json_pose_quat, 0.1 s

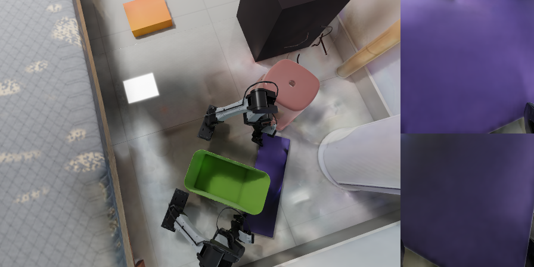R 403 -204 33, 59 56 -59, 43 -83 -35, 98. L 358 313 34, 72 -34 -61, -22 -94 27, 98. Camera 47 -11 1180, -7 18 -98, 93 36 0
{"right": {"position": [0.403, -0.204, 0.033], "rotation": [0.260, -0.880, -0.136, -0.374], "gripper": 0.098}, "left": {"position": [0.358, 0.313, 0.034], "rotation": [0.170, 0.896, -0.044, 0.408], "gripper": 0.098}}

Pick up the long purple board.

{"right": {"position": [0.399, -0.177, 0.057], "rotation": [0.334, -0.837, -0.192, -0.388]}, "left": {"position": [0.365, 0.277, 0.056], "rotation": [0.250, 0.861, -0.101, 0.430]}}
